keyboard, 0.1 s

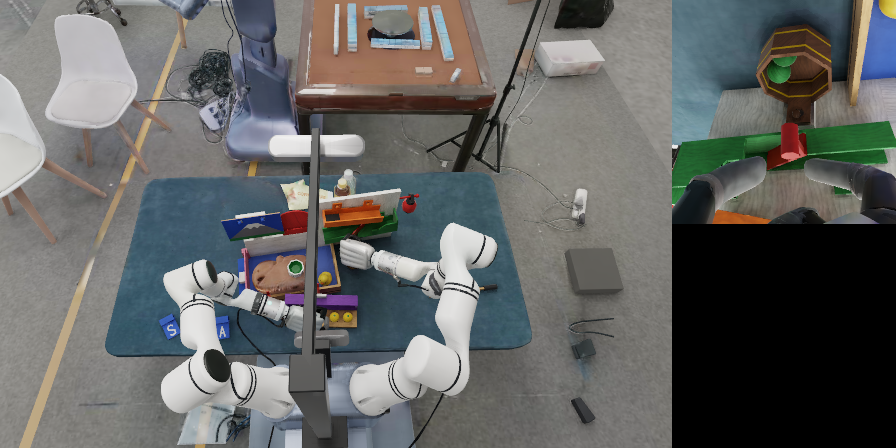R 65 1110 590, 10 76 64, -100 8 5, 26, tips 2 97 122, -13 120 150, -15 79 83, -30 81 74, -49 81 77. L -58 1217 409, 29 87 40, 80 1 -60, 41, tips 6 89 127, 26 126 147, 27 71 84, 38 80 72, 51 86 60. Camera 1290, 0 85 52, 100 0 0

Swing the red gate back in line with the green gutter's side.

R> a1 f5 w4
